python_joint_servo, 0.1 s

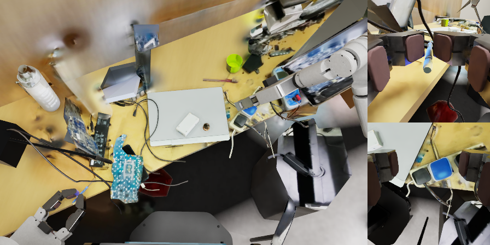R joints -25 57 56 -86 68 105 4, 597 -253 169, 24 29 -93, 52 -85 -14, 101. L joints 145 48 80 89 7 61 144, 257 359 71, 82 -57 -5, -57 -82 0, 13. Camera 73 -18 1241, 37 1 -93, 2 -100 0
right.servo_j([-0.443, 0.987, 0.978, -1.507, 1.188, 1.836, 0.065])
right.gripper.move(0.101)
left.servo_j([2.535, 0.846, 1.388, 1.555, 0.116, 1.068, 2.507])
left.gripper.move(0.013)

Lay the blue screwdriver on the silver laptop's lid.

left.servo_j([2.514, 0.847, 1.403, 1.575, 0.123, 1.043, 2.505])
